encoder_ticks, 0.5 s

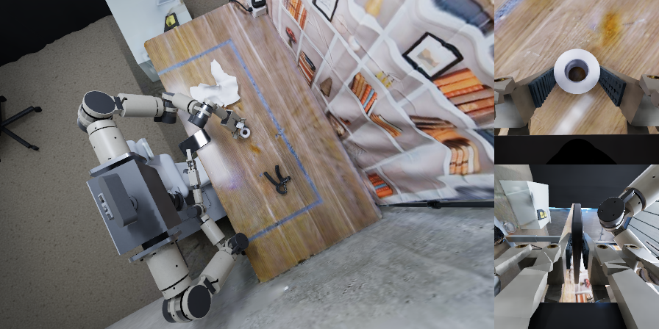R joints -50 102 -12 -80 -65 26 12, 224 175 13, 26 97 0, 0 0 100, 11. L joints -140 -97 141 -86 -28 88 -10, 537 130 24, 32 -38 -87, -76 -64 0, 53. Camera 410 -151 1232, 5 10 -99, 88 -47 0
1481,3211,1910,1142,1313,2348,2186,11,457,946,3649,1066,1735,3049,1939,53

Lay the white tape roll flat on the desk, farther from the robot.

1748,3155,1860,919,1640,2478,1952,0,465,948,3652,1065,1740,3043,1940,75
